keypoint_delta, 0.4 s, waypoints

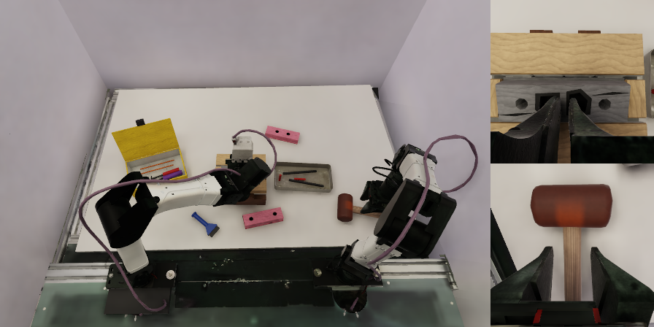R 382 877 380, -2 100 -9, 20 9 98, 45. L -18 842 482, 0 54 84, 100 1 -1, 12. Camera 944, 0 85 52, 100 0 0

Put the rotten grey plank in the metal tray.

R500500500499500496501500504 L499474503488496503511496502
